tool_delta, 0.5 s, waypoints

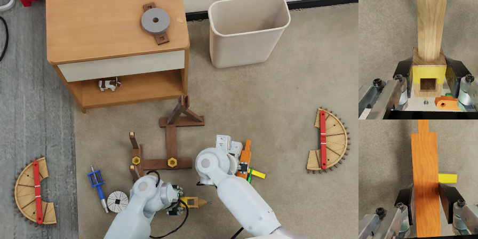R 222 1389 315, 44 89 16, 89 -40 -22, 30. L 16 1360 191, 33 94 5, 0 -5 100, 34. Camera 1443, 0 94 34, 100 0 0

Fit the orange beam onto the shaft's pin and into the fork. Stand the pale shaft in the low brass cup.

R500500500500500500470 L496503490473504559466
